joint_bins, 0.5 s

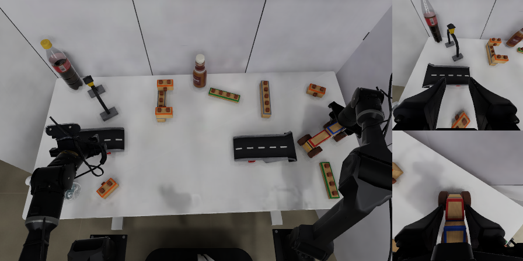R joints -25 112 -90 -9 63 39, 379 -511 66, 9 -19 -98, -87 -49 1, 47. L joints 5 56 -44 2 34 -3, 299 332 184, 73 6 -68, 8 -100 0, 47. Camera 2 13 852, 43 -1 -90, -2 -100 0

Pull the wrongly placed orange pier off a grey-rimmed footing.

129 108 130 129 131 128 122 112 173 83 133 139 114 121
